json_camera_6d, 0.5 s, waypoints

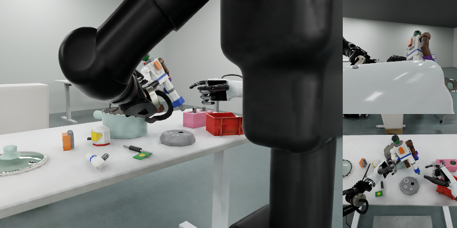R 81 -88 909, -84 -26 -47, -45 -16 88, 43, tips -68 128 182, -65 183 195, -65 125 142, -84 131 131, -103 137 119. L -57 -97 873, 40 -65 64, -67 27 69, 19, tips 38 115 195, 42 169 209, 45 124 155, 66 127 146, 87 134 139. Camera 254, 0 -98 -18
{"right": {"position": [0.081, -0.088, 0.909], "rotation": [0.305, -0.952, -0.019, -0.445, -0.160, 0.881], "gripper": 0.043, "thumb": [-0.068, 0.128, 0.182], "index": [-0.065, 0.183, 0.195], "middle": [-0.065, 0.125, 0.142], "ring": [-0.084, 0.131, 0.131], "little": [-0.103, 0.137, 0.119]}, "left": {"position": [-0.057, -0.097, 0.873], "rotation": [0.626, 0.706, 0.332, -0.672, 0.272, 0.689], "gripper": 0.019, "thumb": [0.038, 0.115, 0.195], "index": [0.042, 0.169, 0.209], "middle": [0.045, 0.124, 0.155], "ring": [0.066, 0.127, 0.146], "little": [0.087, 0.134, 0.139]}}

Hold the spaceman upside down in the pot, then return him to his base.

{"right": {"position": [0.081, -0.088, 0.909], "rotation": [0.306, -0.952, -0.019, -0.444, -0.161, 0.881], "gripper": 0.049, "thumb": [-0.068, 0.128, 0.182], "index": [-0.066, 0.183, 0.195], "middle": [-0.065, 0.125, 0.142], "ring": [-0.084, 0.131, 0.131], "little": [-0.103, 0.137, 0.119]}, "left": {"position": [-0.091, -0.111, 0.887], "rotation": [0.910, 0.087, 0.405, -0.341, 0.713, 0.613], "gripper": 0.000, "thumb": [0.038, 0.116, 0.195], "index": [0.042, 0.169, 0.209], "middle": [0.045, 0.124, 0.155], "ring": [0.066, 0.127, 0.146], "little": [0.087, 0.134, 0.139]}}
